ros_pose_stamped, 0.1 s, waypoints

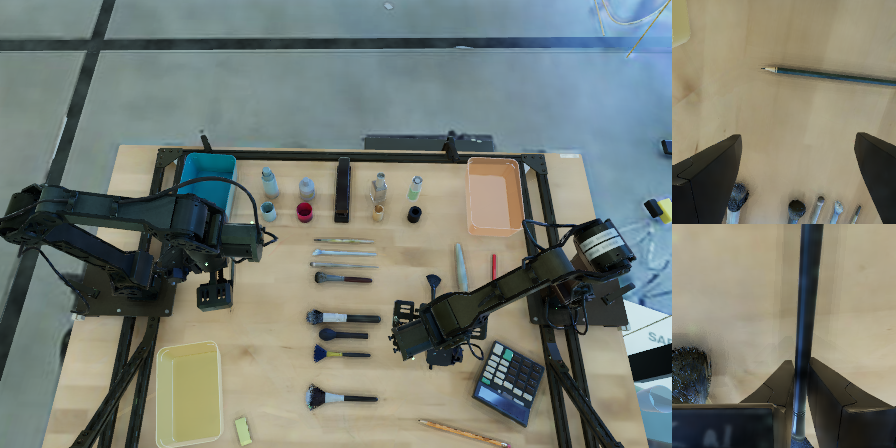R -54 -183 39, 31 -3 -95, 10 100 0, 6. L -6 255 167, 0 0 -100, 99 17 0, 60. Camera -297 22 1046, 41 1 -91, 2 -100 0
right_pose: {position: {x: -0.0541, y: -0.1827, z: 0.0389}, orientation: {x: 0.049, y: 0.986, z: -0.008, w: 0.158}}
right_gripper: {position: 0.0064}
left_pose: {position: {x: -0.0058, y: 0.2547, z: 0.1667}, orientation: {x: 0.644, y: 0.765, z: -0.001, w: 0.001}}
left_gripper: {position: 0.0601}

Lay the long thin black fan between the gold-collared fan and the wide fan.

right_pose: {position: {x: -0.0541, y: -0.1827, z: 0.0529}, orientation: {x: 0.046, y: 0.987, z: -0.011, w: 0.156}}
right_gripper: {position: 0.0000}
left_pose: {position: {x: -0.0058, y: 0.2542, z: 0.1668}, orientation: {x: 0.644, y: 0.765, z: 0.000, w: 0.000}}
left_gripper: {position: 0.0599}
